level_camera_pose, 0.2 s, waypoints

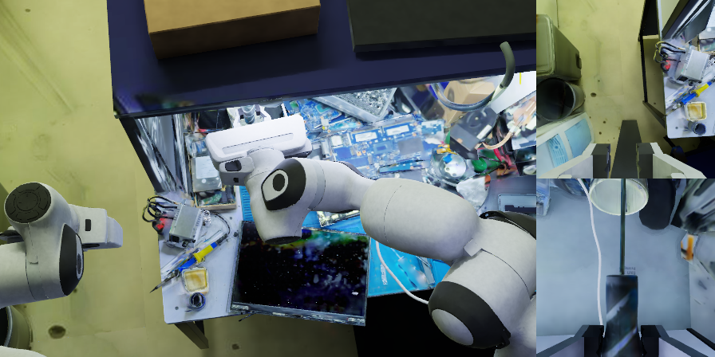R -38 1238 580, -23 7 97, -97 0 -23, 26. L -371 1245 300, -3 100 0, 100 3 7, 19. Camera 1548, 0 94 33, 100 0 0
R490809395477507597403500477026 L407811325497600500600503507019

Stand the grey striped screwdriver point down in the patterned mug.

R485810412478496597402500478000 L407811325497600500600503507020
